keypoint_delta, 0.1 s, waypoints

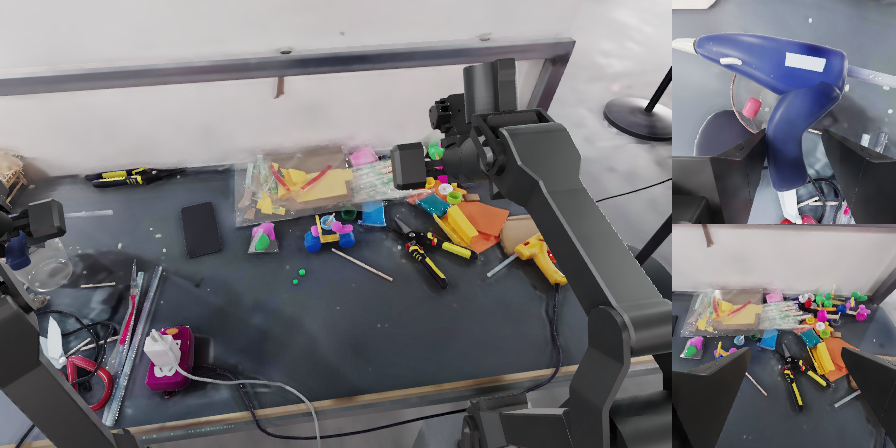R 161 429 513, -11 66 74, 99 -2 16, 86. L -534 568 459, -11 94 32, 93 -1 35, 44. Camera 699, 0 74 67, 100 0 0

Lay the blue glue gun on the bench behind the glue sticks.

R500500500 L535452539440483518523482546
